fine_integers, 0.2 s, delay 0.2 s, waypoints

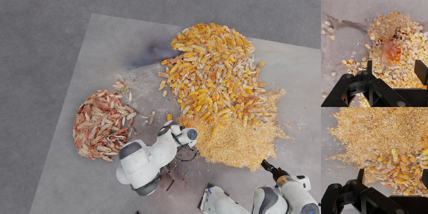R 348 -352 383, 45 0 -89, -1 100 0, 88. L 258 162 68, -5 10 -99, 92 40 0, 68. Camera 136 268 1374, 19 11 -98, 50 -87 0
34785,-35232,38312,-86,26780,27,8802,25833,16181,6846,-16646,-25498,-923,6819

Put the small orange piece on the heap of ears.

34785,-35232,38313,-86,26779,27,8802,26442,16135,6631,-17008,-25304,-994,6780
